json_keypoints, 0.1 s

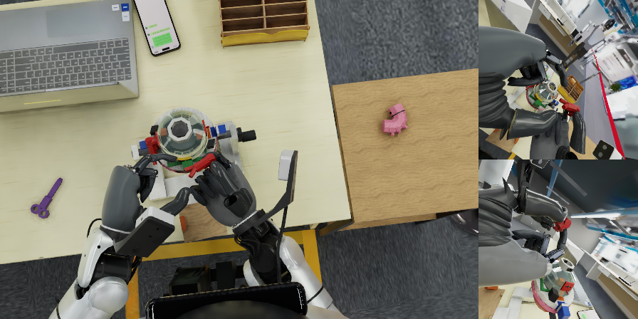R 324 -20 344, 40 53 75, 67 39 -64, 11, tips 64 100 105, 64 117 141, 46 91 76, 21 106 83, 1 113 79. L 304 38 360, 34 -89 -31, -93 -27 -25, 43, tips 60 -101 109, 58 -145 126, 32 -104 59, 13 -114 66, -8 -116 61. Camera 140 -43 1233, 20 -2 -98, -12 -99 0
{"right": {"points": [275.6, -83.3, 254.0, 313.6, -25.8, 353.5, 334.5, -13.8, 333.6], "thumb": [64.4, 100.2, 105.2], "index": [64.2, 116.9, 141.0], "middle": [45.7, 90.5, 75.7], "ring": [20.7, 105.8, 83.1], "little": [1.0, 113.3, 78.7]}, "left": {"points": [263.6, 144.9, 397.3, 274.7, 29.9, 352.1, 333.3, 46.6, 367.7], "thumb": [60.3, -100.6, 108.6], "index": [58.3, -145.3, 126.3], "middle": [31.9, -103.7, 59.1], "ring": [12.9, -113.7, 66.2], "little": [-8.2, -115.6, 61.1]}}

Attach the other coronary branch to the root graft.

{"right": {"points": [271.9, -71.5, 250.2, 317.8, -18.2, 347.9, 330.9, -10.0, 335.3], "thumb": [64.5, 100.1, 105.6], "index": [64.1, 116.7, 140.9], "middle": [45.8, 90.6, 75.5]}, "left": {"points": [263.1, 144.3, 397.0, 274.7, 29.4, 352.1, 332.1, 45.7, 367.3]}}
